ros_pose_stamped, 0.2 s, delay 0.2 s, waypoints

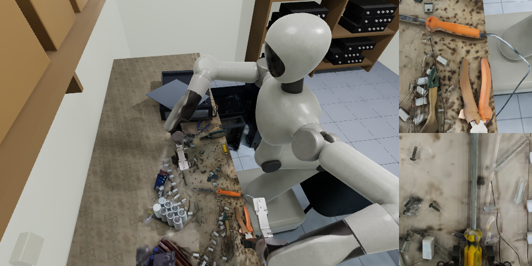R 469 -42 13, -1 9 -100, 99 11 1, 28. L 236 411 118, -1 -43 -90, -100 3 -1, 48. Camera 468 596 990, -11 -65 -75, -99 16 0
right_pose: {position: {x: 0.4691, y: -0.0416, z: 0.0131}, orientation: {x: -0.666, y: -0.744, z: -0.034, w: 0.034}}
right_gripper: {position: 0.0278}
left_pose: {position: {x: 0.2356, y: 0.4112, z: 0.1184}, orientation: {x: 0.678, y: -0.701, z: 0.158, w: 0.157}}
left_gripper: {position: 0.0481}

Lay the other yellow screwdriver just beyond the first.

right_pose: {position: {x: 0.4694, y: -0.0426, z: 0.0139}, orientation: {x: -0.667, y: -0.744, z: -0.034, w: 0.033}}
right_gripper: {position: 0.0000}
left_pose: {position: {x: 0.2358, y: 0.4105, z: 0.1175}, orientation: {x: 0.679, y: -0.701, z: 0.153, w: 0.155}}
left_gripper: {position: 0.0495}
